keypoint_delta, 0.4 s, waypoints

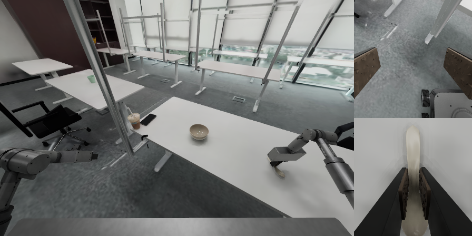R 613 699 431, 0 99 11, 100 -1 3, 12. L -453 517 359, -2 82 57, 100 0 3, 78. Base. Camera 715, 0 61 79, 100 1 0

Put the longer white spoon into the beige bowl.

R487476505511499503487499502 L501500500500500500500500500 B500500500
